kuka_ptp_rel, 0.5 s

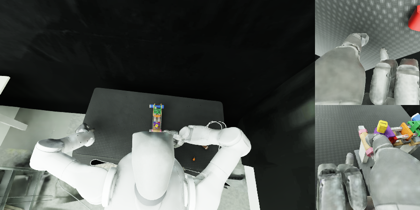R joints 114 -34 -65 104 72 -4 -23, 333 -48 137, 18 97 -17, 60 2 80, 40, tips -46 -72 199, -41 -118 197, -21 -77 97, -3 -80 91, 17 -87 79. L joints 85 -70 -46 86 -42 -39 -27, 351 527 47, 22 -12 -97, 28 96 -6, 34, tips -46 79 196, -43 120 196, -20 80 100, 0 82 92, 19 85 84. Camera 52 -12 1242, 43 2 -90, 10 -99 2

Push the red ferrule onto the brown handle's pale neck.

R: PTP_REL {A1 0.06, A2 0.16, A3 -0.24, A4 0.00, A5 0.14, A6 0.21, A7 0.12}
R: GRIP(41.8)
L: PTP_REL {A1 5.80, A2 0.01, A3 -3.03, A4 3.27, A5 3.67, A6 -0.57, A7 -12.33}
L: GRIP(35.7)
